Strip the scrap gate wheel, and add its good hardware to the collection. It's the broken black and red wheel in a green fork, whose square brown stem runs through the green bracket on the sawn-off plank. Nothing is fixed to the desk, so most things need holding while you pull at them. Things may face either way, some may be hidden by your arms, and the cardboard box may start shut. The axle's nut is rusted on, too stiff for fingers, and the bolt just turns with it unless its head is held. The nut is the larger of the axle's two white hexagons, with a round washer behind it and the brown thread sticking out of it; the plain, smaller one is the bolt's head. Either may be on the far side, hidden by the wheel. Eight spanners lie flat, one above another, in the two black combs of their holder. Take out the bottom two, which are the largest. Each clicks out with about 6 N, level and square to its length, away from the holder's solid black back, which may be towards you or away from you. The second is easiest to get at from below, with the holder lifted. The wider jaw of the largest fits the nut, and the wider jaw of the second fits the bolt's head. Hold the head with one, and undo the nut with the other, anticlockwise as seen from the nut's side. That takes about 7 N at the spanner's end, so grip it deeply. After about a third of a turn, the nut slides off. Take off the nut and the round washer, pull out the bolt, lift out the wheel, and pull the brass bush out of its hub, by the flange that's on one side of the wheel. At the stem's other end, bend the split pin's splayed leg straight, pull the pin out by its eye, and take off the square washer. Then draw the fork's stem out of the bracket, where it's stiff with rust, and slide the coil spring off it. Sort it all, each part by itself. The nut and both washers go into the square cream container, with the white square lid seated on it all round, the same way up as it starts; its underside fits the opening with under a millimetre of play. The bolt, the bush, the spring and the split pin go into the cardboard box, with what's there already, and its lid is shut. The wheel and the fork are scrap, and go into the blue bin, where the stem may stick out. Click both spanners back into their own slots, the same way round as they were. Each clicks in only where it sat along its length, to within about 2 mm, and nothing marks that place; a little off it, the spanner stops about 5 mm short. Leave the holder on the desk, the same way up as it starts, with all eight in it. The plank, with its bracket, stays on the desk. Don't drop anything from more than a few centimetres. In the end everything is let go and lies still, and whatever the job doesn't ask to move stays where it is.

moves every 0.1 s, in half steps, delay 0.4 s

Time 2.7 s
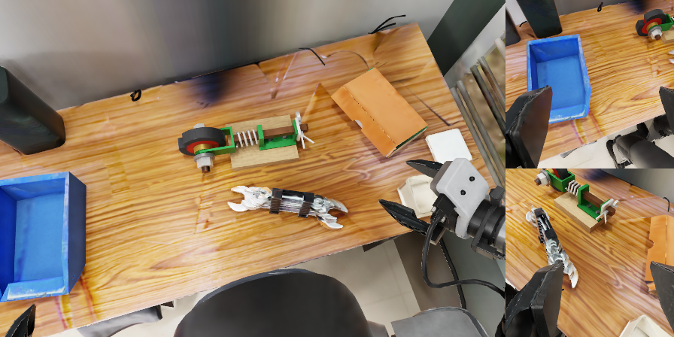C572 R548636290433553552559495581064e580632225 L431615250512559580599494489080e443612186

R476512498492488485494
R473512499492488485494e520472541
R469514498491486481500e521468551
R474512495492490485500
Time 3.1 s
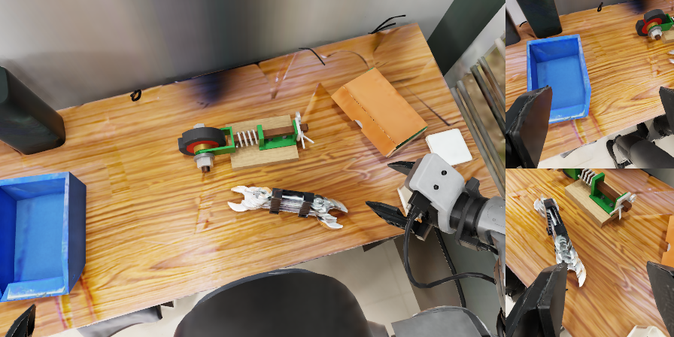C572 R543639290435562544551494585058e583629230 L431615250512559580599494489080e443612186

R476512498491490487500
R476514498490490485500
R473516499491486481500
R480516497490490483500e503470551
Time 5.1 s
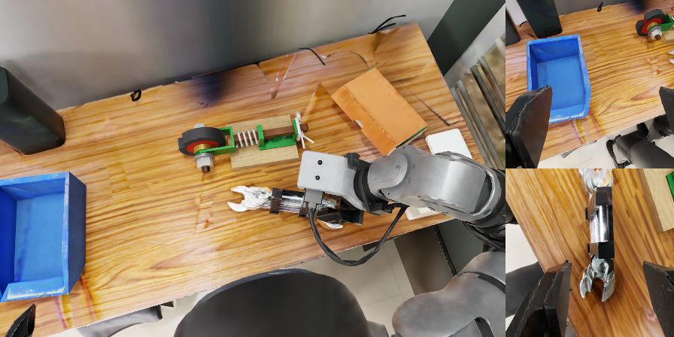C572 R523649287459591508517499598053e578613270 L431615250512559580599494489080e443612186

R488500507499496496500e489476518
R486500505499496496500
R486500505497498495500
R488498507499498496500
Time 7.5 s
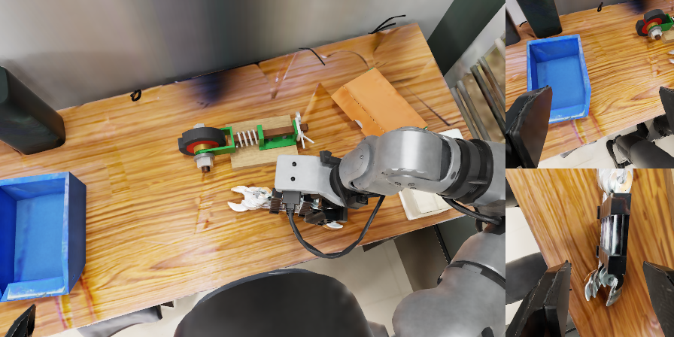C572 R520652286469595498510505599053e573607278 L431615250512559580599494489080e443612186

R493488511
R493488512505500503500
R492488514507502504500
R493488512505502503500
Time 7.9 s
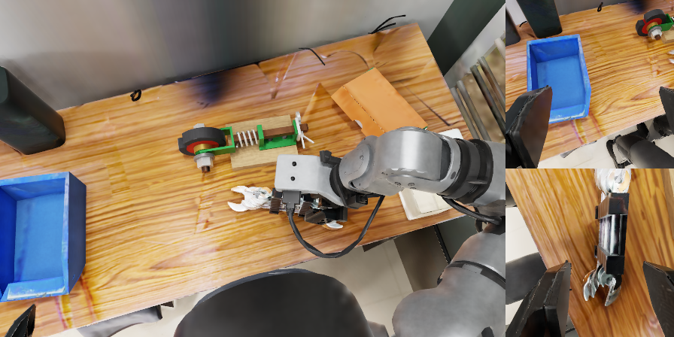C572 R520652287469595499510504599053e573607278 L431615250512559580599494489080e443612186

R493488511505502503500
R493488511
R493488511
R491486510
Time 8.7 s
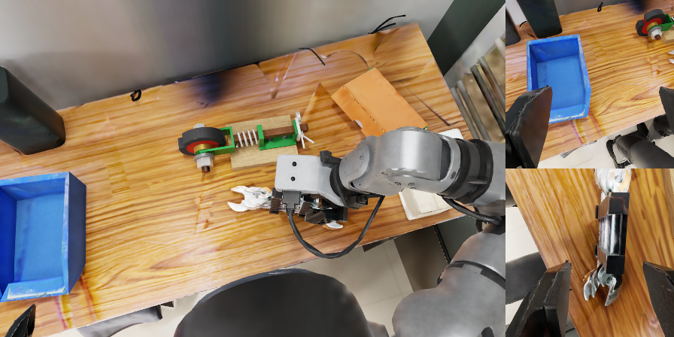C572 R520652287469595499510504599053e573607278 L431615250512559580599494489080e443612186

R490502514503502505500e504478499
R490502514
R489502510
R490500514505504503500
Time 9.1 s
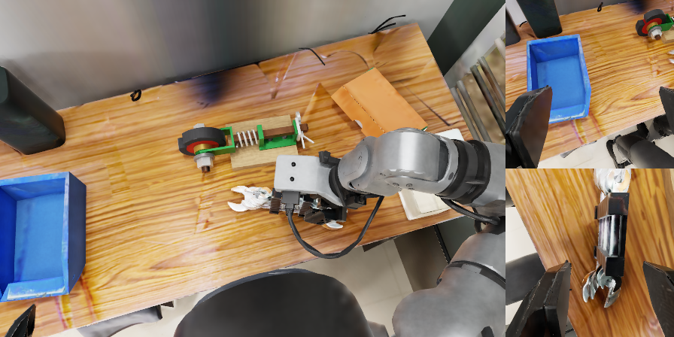C572 R519653287469595499510504599053e572607278 L431615250512559580599494489080e443612186

R490500516507504504500
R490502514505504505500e499488502
R491502512e500484500
R490500514
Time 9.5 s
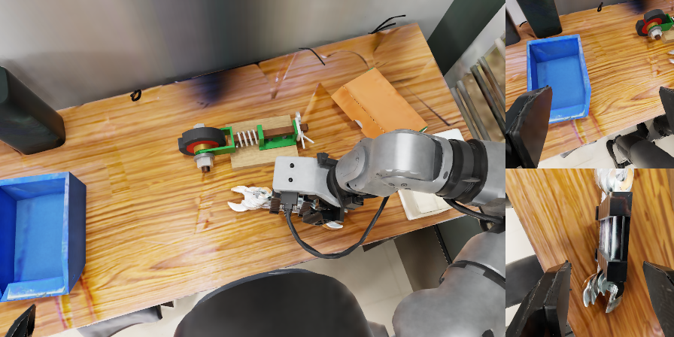C572 R519655287469595498511505599053e573605277 L431615250512559580599494489080e443612186

R489500511
R491494516505502503500
R490492516505500503500
R492490514505500503500
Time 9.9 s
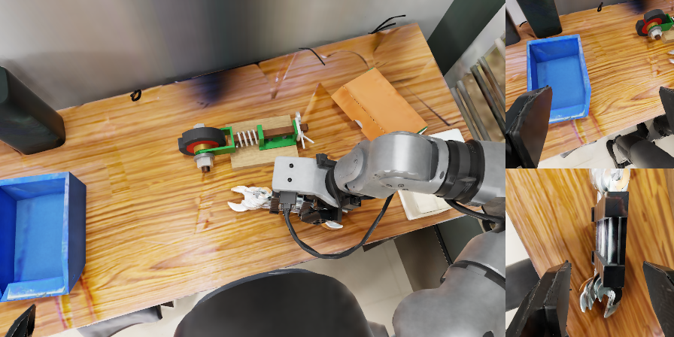C572 R519657287468595500512504599053e573605277 L431615250512559580599494489080e443612186

R492490514505500503500
R491488516507502504500
R491488516507502504500
R492488514505502503500
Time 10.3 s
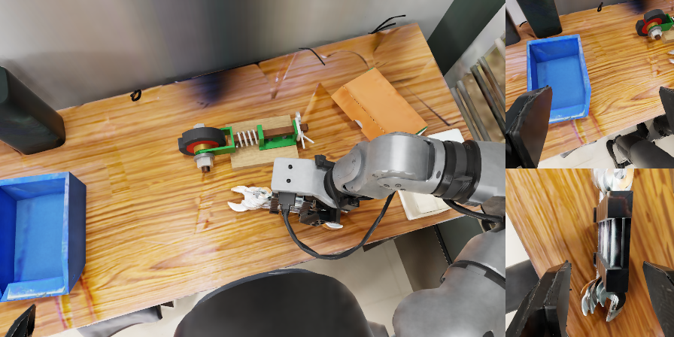C572 R519658287468595499512505599053e573605277 L431615250512559580599494489080e443612186

R493488512
R493488512
R493488512505500503500
R493488512505500503500
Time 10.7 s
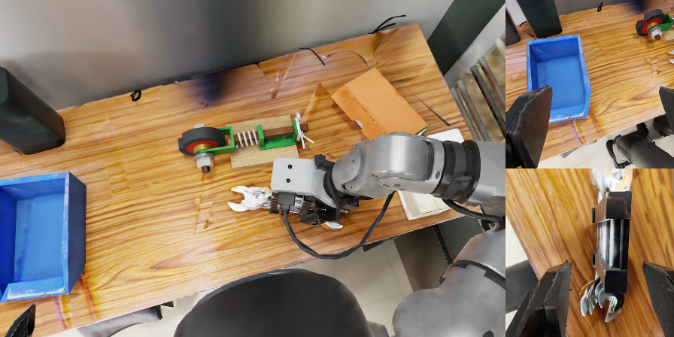C572 R518659288468595499512505599053e573605278 L431615250512559580599494489080e443612186

R493488512505500503500
R493488512505502503500
R492488514505502503500
R492488514505502503500
R493488512505500503500
R493488512505500503500
R493488512505500503500
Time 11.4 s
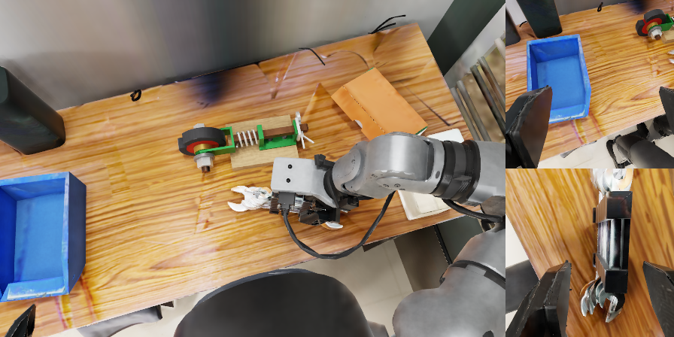C572 R518659288468595499512505599053e573605278 L431615250512559580599494489080e443612186

R493488512505502503500
R492488514505502503500
R492488514505502503500
R493488512
R493488512
R493488512
R493488512505500503500
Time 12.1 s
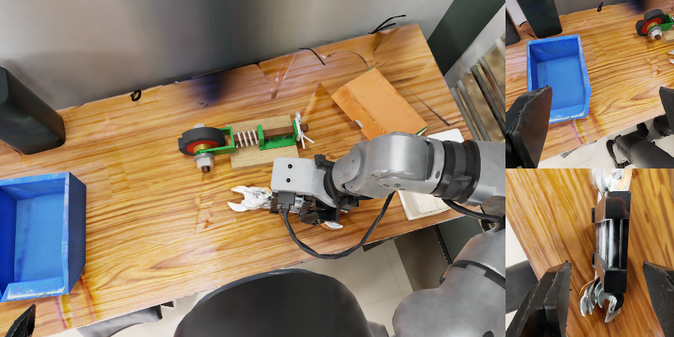C572 R518659288468595499512505599053e573605278 L431615250512559580599494489080e443612186

R487492517507500504500
R482494522509502506500
R479496525511502507500
R481498524509502506500
R485502519507502504500
R487504517507502504500
R488502515505502503500
R487500517505500503500
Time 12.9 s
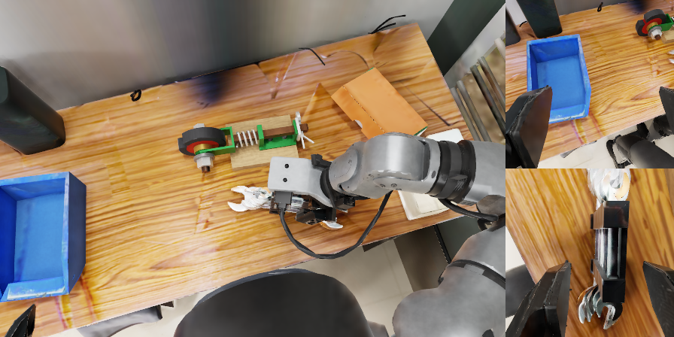C572 R517659288467594500512504599053e572606278 L431615250512559580599494489080e443612186

R488500515505500503500
R490498516507502504500
R488498513505502503500
R488498515505500503500
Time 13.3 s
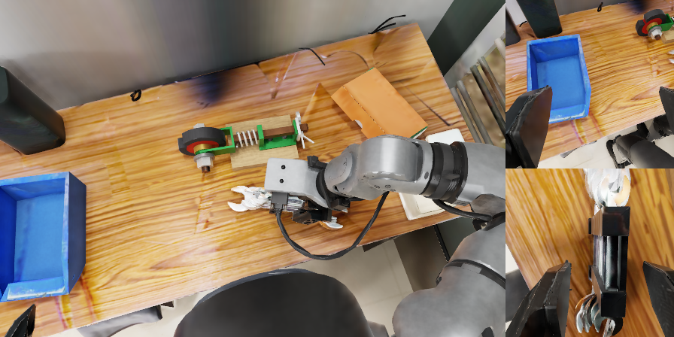C572 R516662289467594501512504599053e571608278 L431615250512559580599494489080e443612186

R488500513
R490500516507502504500
R488500515505502503500
R486500515505502503500
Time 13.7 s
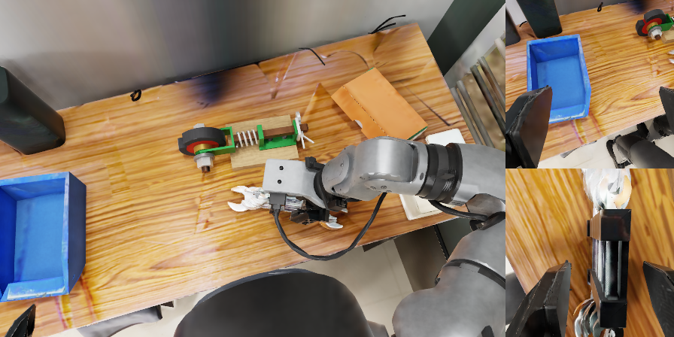C572 R515663289467594501512503599053e571609279 L431615250512559580599494489080e443612186

R488500515505500503500
R488498515507500504500
R490494516505500503500
R490492514505500503500
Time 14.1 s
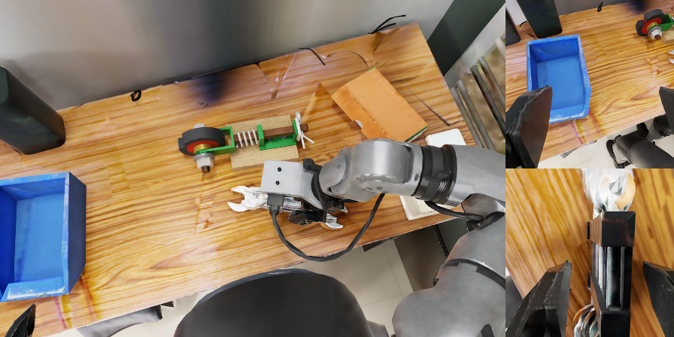C572 R515665289467594501513504599053e570610279 L431615250512559580599494489080e443612186

R492490514505502503500
R490488514505500503500
R490488514505500503500
R490488514505500503500
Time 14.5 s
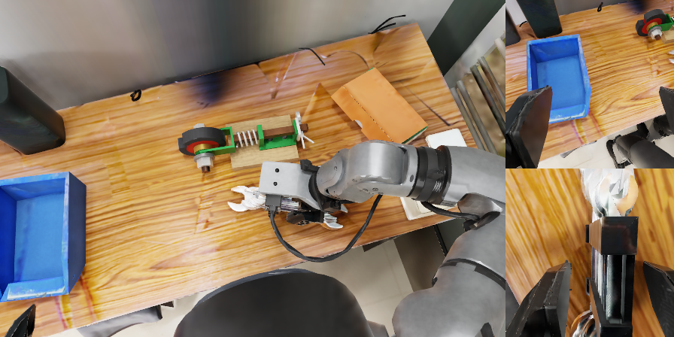C572 R514666289467594501513503599053e570611279 L431615250512559580599494489080e443612186

R490488514505500503500
R490488514505500503500
R490488514505500503500
R490488514505500503500
R490488514505502503500
R493488512505502503500
R495490509
R496492507
R497494505
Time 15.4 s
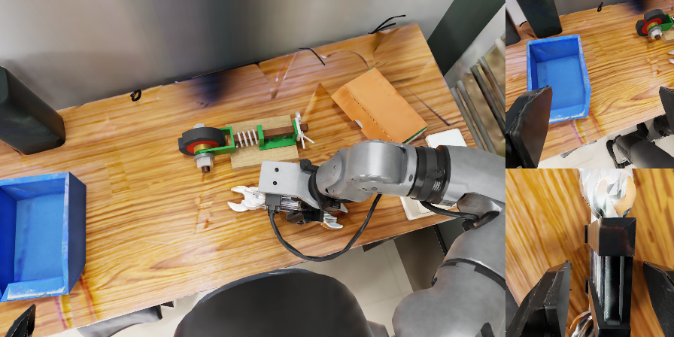C572 R514666290467594501513503599053e569611279 L431615250512559580599494489080e443612186

R497494505
R497494505
R497494505
R497494505
R497494505
R497494505
R499494504
R499494504
R497494503
R499496504
R500498500
R502500499500498500500
R503502495498498499500
R503502495
R503502497
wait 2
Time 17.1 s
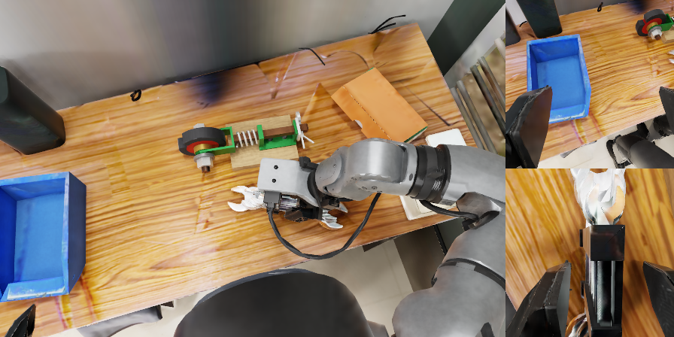C572 R513666291466594503513502599053e569611279 L431615250512559580599494489080e443612186

hold
R502500501500500500460
R502500501500500500460
R500500500500500500461
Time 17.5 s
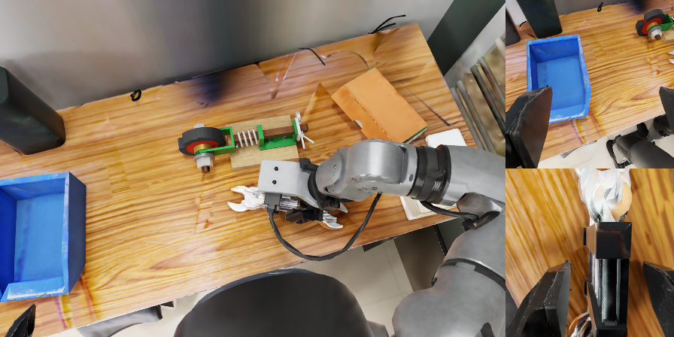C572 R514666290466594502513503599053e569611279 L431615250512559580599494489080e443612186

R502500501500500500480
R500500500500500500481
R500500500500500500481
R502500501500500500481
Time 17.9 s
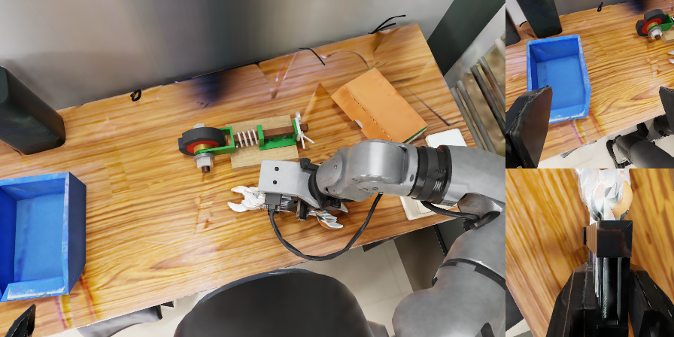C572 R514666290466594502513503599021e570611279 L431615250512559580599494489080e443612186

hold
hold
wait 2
R500472500
R500444500501498498490
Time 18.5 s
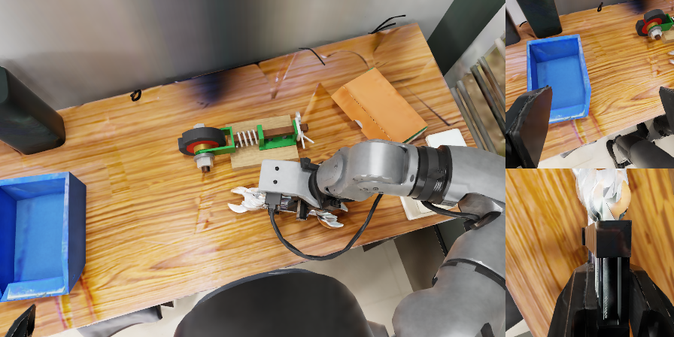C572 R514666290466594502513503599020e570611279 L431615250512559580599494489080e443612186

R494442492500480500490
R476452489502464507490
R477474484502452507490
R483484485503452503490
R483486487505450505490
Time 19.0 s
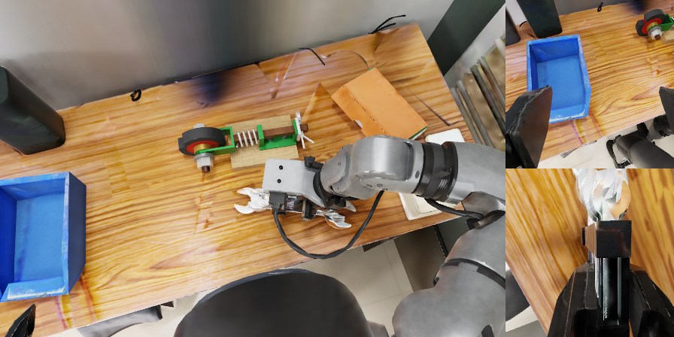C572 R516662289469595500512503599020e570609279 L431615250512559580599494489080e443612186

R481486485505448505490
R481486487505448505490
R481486487503448503490
R480488489503448503490
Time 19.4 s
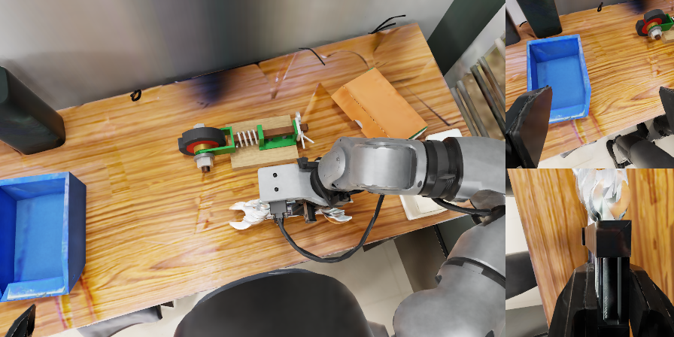C572 R514658286469595491487505599020e569604280 L431615250512559580599494489080e443612186

R480490490503448505490
R479492492503448505490
R480494497505448505490
R480494497503448503490
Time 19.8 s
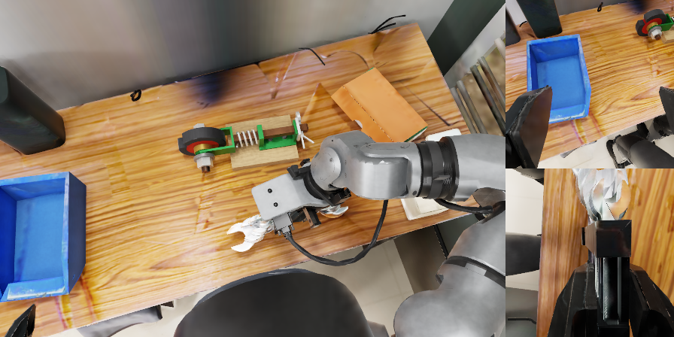C572 R513657282472594482458505591020e568602281 L431615250512559580599494489080e443612186

R480496499503448503490
R479494501503448503490e476514512
R479494501503448505490e476516512
R479494501505450505490
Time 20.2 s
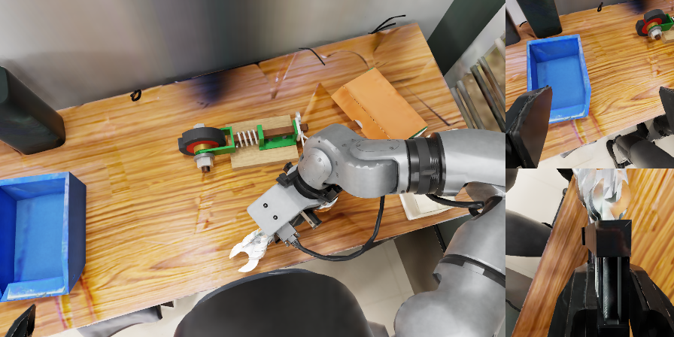C572 R511657279477594474433504575020e566602282 L431615250512559580599494489080e443612186

R479492503505450505490
R479492501503450505490
R479492501503450505490
R479492501503450505490
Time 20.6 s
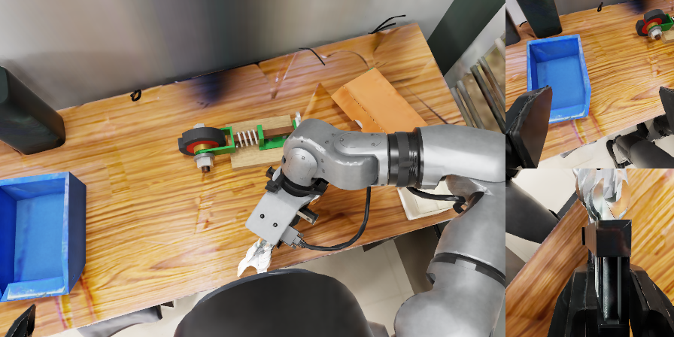C572 R510658277486594468415505552020e562604284 L431615250512559580599494489080e443612186

R482492499503450505490
R485492500503466503490
R487492503503468503490e469482508
R483492502501468502490e464480509
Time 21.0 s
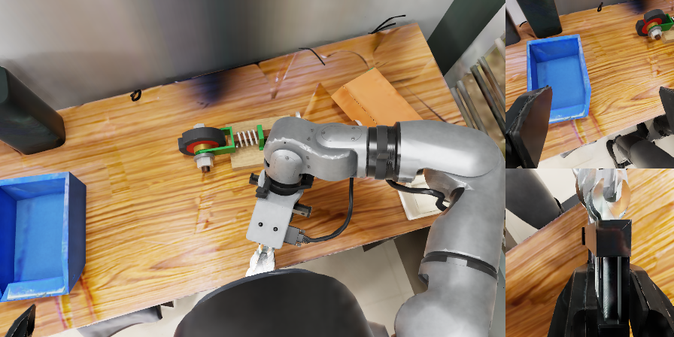C572 R508658276494594465403503525020e557606286 L431615250512559580599494489080e443612186

R484492498499468504490
R483494493497468503490
R485492496499466504490
R482490499501468504490
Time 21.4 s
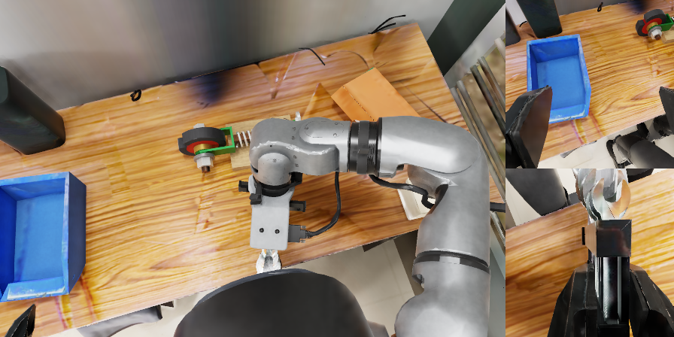C572 R507659276502594466400503503020e552606287 L431615250512559580599494489080e443612186

R483490502501468504490e462478504
R483490502501466502490e458474503
R484492498499468502490
R486494492497468503490
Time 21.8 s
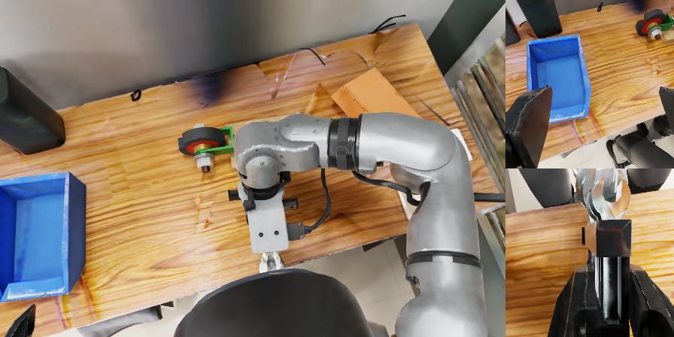C572 R506659275508593465401503483020e546605288 L431615250512559580599494489080e443612186

R485492496499466504490
R484490500501468504490e460480495
R485490502501476504490e466474497
R489490503501486502490
